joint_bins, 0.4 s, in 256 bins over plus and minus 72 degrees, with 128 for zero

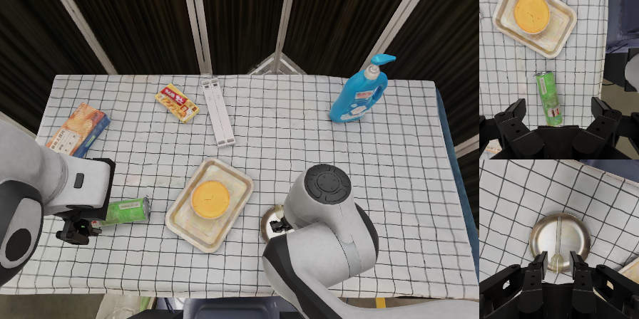R joints 32 -17 -18 -163 -9 144 136, 333 -161 127, -5 -2 -100, -35 94 0, 30. L joints -1 -40 0 -152 0 112 45, 333 249 308, -1 -1 -100, -100 0 1, 85. Camera 229 -25 863, 35 0 -94, 2 -100 0

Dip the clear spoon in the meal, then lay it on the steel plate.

128 128 128 128 128 128 127 89 128 128 128 128 128 128 128 255
